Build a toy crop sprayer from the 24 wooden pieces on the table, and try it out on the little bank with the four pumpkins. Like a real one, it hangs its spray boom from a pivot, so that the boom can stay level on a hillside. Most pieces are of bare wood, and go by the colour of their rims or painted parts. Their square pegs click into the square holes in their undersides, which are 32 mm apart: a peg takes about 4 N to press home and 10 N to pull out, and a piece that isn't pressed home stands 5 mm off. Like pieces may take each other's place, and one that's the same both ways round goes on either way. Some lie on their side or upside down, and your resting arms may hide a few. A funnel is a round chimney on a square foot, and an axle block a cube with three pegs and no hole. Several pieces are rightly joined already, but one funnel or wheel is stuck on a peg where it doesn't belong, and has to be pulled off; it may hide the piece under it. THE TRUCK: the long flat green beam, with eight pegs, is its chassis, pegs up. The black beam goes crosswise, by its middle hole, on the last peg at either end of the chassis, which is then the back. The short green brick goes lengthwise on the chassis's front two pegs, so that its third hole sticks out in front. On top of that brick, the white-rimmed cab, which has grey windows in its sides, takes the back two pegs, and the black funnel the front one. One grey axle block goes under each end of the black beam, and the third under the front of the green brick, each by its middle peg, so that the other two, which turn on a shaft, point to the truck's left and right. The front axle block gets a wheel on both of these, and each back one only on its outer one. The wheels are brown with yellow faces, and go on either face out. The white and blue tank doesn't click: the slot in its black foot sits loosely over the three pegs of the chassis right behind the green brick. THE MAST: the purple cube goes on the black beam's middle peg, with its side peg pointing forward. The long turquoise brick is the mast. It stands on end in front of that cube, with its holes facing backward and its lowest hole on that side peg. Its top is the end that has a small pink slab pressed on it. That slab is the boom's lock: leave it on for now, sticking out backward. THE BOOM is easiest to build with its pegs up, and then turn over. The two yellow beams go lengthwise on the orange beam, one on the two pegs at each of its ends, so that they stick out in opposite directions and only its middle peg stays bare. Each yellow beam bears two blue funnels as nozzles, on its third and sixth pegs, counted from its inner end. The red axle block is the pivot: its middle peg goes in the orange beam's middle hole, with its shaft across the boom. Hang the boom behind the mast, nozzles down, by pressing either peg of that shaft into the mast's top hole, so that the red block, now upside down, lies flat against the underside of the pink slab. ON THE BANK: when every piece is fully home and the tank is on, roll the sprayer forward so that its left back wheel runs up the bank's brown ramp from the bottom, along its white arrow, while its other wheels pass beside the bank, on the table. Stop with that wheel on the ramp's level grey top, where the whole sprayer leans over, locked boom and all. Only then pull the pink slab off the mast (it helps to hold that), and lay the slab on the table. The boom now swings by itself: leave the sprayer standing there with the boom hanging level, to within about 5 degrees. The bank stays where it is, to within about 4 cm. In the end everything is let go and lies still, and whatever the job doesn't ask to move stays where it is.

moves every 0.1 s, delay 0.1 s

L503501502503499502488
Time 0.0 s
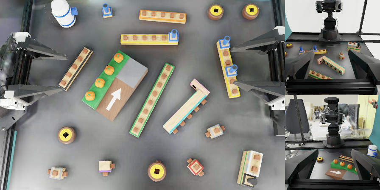C576 R541611291401489506506504600061 L455617291600502495495497400062

L507502505505498503488
L521507517517495511494
L533508529528493518500
L541515544535494526500
L543520552538495531500
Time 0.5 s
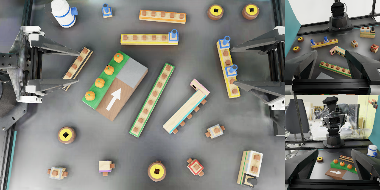C576 R541611291401489506506504600061 L463623298598520503498520402050

L537523556535498532500
L523513540522501521500
L521516542518502523500
L520522550519505528500
L518529561522508533500
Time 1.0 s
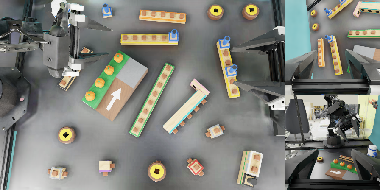C576 R541611291401489506506504600061 L476635318580557519477558422050

L510533566518511534500
L505534566515513534500
L497535564510516533500
L492535562506517532500
L485536560501519530500
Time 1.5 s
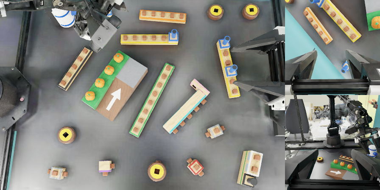C576 R541611291401489506506504600061 L478654346544587523429549449050

L480535559498520528500
L474535555494520525500
L471535552492520523500
L474532540491517517500
L478528530492513512500
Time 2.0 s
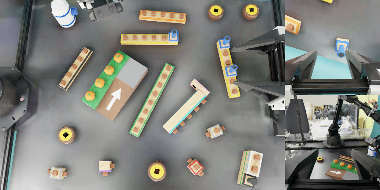C576 R541611291401489506506504600061 L467676370507599507403509477050

L489514517496507505500
L497503509499503501500
L502493505
L503489504
L504487503502501498500
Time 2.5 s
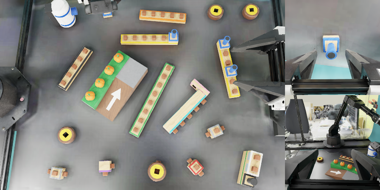C576 R541611291401489506506504600061 L463685376498600499401498485050

L503487503
L503487504502501498500
L502487504502500498500
L503488502
L502489502
L502490502
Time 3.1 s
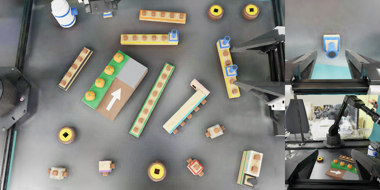C576 R541611291401489506506504600061 L463684376498600500401498485050

L501493501
L501496501
L501497501
hold
hold
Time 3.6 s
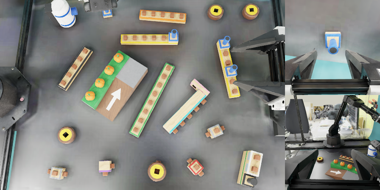C576 R541611291401489506506504600061 L463682376500600501401500485050

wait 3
L500502499
L499505498500501500500
L499514497
L496524495500502500500
L495530495
L496533495
L496530495498500502500
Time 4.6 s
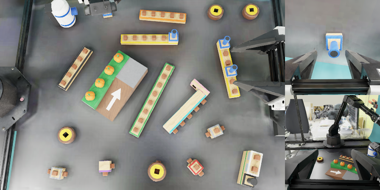C576 R541611291401489506506504600061 L464686377502600503401503486050

L495524494497500503500
L495518495497500503500
L494516495497500503500
L495515494498500502500
L495514495498500502500
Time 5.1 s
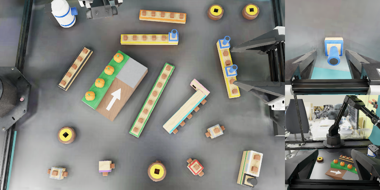C576 R541611291401489506506504600061 L464690377502600503401503486050

L496513495498501502490
L495512495497500503490
L496510496498500502495
L498507497
L499504498
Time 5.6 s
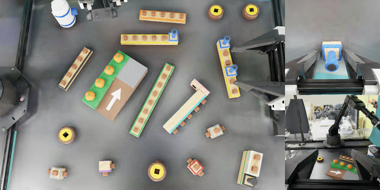C576 R541611291401489506506504600061 L463693376501600502401501486041

hold
L500500500500500500460
L500500499500500500460
L499500500500500500471
L500500500500500500471
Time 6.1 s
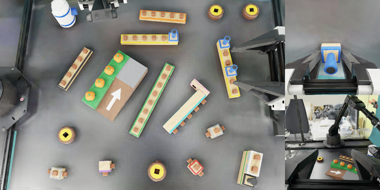C576 R541611291401489506506504600061 L462693375500600501401500486030

L500500500500500500471
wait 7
L500498500
L501495500
L504488498
L509479496500501500490
L527475487501504499490
L545472478501506498490
L559473466502508497490
L563477457501509498490
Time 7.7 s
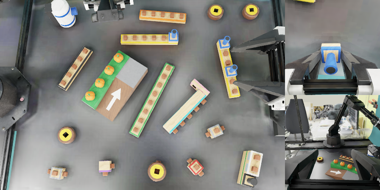C576 R541611291401489506506504600061 L470688370499600500400499490030

L560483453501509498490
L555487451500509499490
L542495460500506499490
L530502472500504499490
L517503486
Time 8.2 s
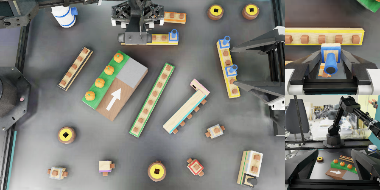C576 R541611291401489506506504600061 L492684351499600501400499503030

L509502495
L506499500
L505497501
L505496501
L505496501
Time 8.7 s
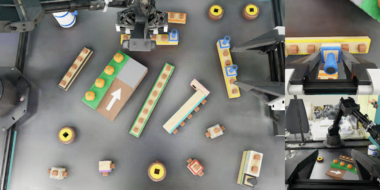C576 R541611291401489506506504600061 L494686348499600500400499504030

L504496501
L505496501
L504496501
L502498500
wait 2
L501498499
L501499500
L501500500
L502500500
L501502500
L500503499
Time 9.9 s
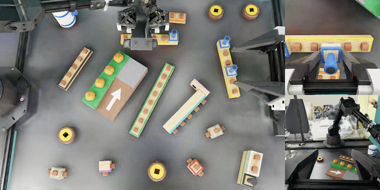C576 R541611291401489506506504600061 L495685348500600501400500503030

L500504499
L498506498
L498507498
L497508497499500502490
L496509497498500503490
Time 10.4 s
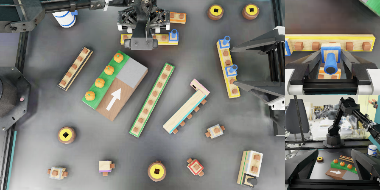C576 R541611291401489506506504600061 L496685349501600501400501503030

L496509497499500503490
L498506498
L498504498
L499503499
L499503499
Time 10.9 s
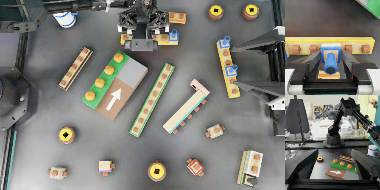C576 R541611291401489506506504600061 L495687348500600500400500503030

L499503499
L499502499
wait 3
L499503499
L498507499499501501490
L497509499498501502490
L496510499
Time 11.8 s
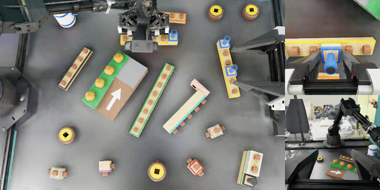C576 R541611291401489506506504600061 L495688348498600500400498503030

L495512498498500503490
L494513498498500503490
L494512498498500503490
L493514497
L492516497498500501490
L491518497
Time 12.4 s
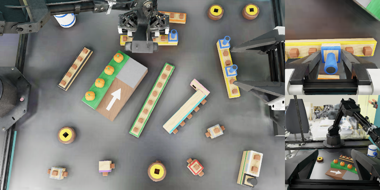C576 R541611291401489506506504600061 L495689348498600500400498503030

L491516497496500504490
L491516497495500508490
L492516497498500507490
L492515497502500505490
L492516496501500504490
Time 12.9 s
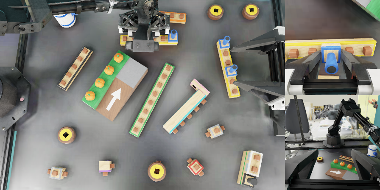C576 R541611291401489506506504600061 L495689348496600499400496503030

L492516497498500502490
L492516497497500502490
L491516497497500503490
L492516497498500503490
L491516497498500503490
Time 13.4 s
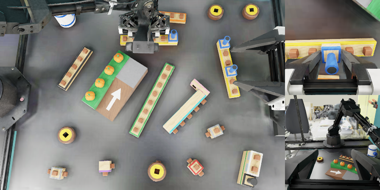C576 R541611291401489506506504600061 L495689348497600500400497503030

L492516497498500503490
L492516497497500503490
L492516497497500503490
L491516498498500503490
L491516497498500504490
L492516497498500503490
L491516497498500504490
L496508498499500502490
L501499500500500500490
L501495500500500499490
L502491500501500498490
L502491500
L502492500
L502492501
L502492501
L502492500
L501493501
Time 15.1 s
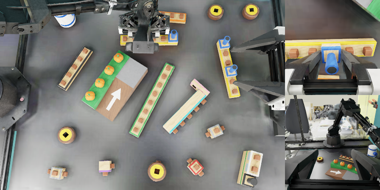C576 R541611291401489506506504600061 L495689348497600500400497503030

L500495501
L500498500
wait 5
L499504501499501501490
L497508500
L498507500499500501514
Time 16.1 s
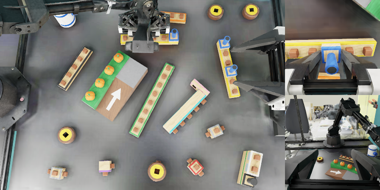C576 R541611291401489506506504600061 L495688347498600500400498503030

L499506500499500501506
L498505500
L498506501
L499506502
L499506502
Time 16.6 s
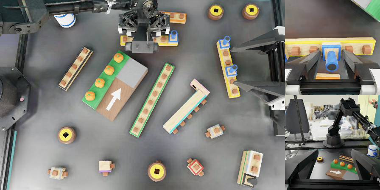C576 R541611291401489506506504600061 L495688347498600500400498503036

L499505500
L499503500
L499501501
L500489501
L501478502
L503470495501498500500
L506462490501497498500
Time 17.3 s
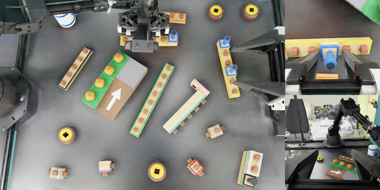C576 R541611291401489506506504600061 L494686347495600499400495503036

L509464468502491497513
L512472444502487497513
L509480424502484497508
L504486415502483498500
L497490415501482498500
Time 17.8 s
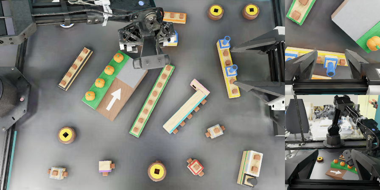C576 R541611291401489506506504600061 L496676328496600500402496482049

L491492418501481498500
L483494421501480498500
L479494422501480498500
L472495423500480498500
L467496425500480498500
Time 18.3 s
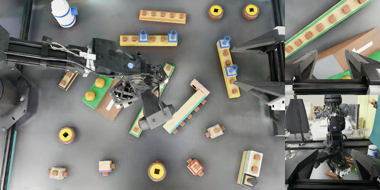C576 R541611291401489506506504600061 L489675292497600501413498450049

L460497429500480498500
L455499432500479499500
L449500437500478499500
L445501440500478499500
L440502446500478498500
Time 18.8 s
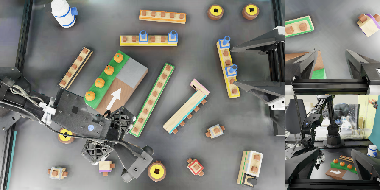C576 R541611291401489506506504600061 L470675262497600501437499422049

L435504451500477499500
L431505459500477499500
L428508466500476499500
L439514477500481499500
L451518485500485499500
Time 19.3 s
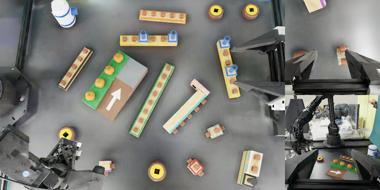C576 R541611291401489506506504600061 L440677242498600500472500404049

L471517494500492500500
L486513499
L495507501
L498504500
L498504501
